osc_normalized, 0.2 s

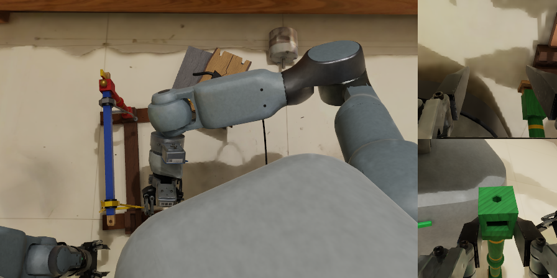R 112 135 307, -76 47 -45, 37 88 30, 30. L 106 318 126, -18 -17 -97, 93 -34 -12, 58. Camera 93 13 1203, 20 -9 -98, -41 -91 0

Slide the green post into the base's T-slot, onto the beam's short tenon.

[-0.031, 0.081, -0.013, 0.021, 0.017, 0.019, 1.00, 0.000, 0.000, 0.000, 0.000, 0.000, 0.000, -0.17]
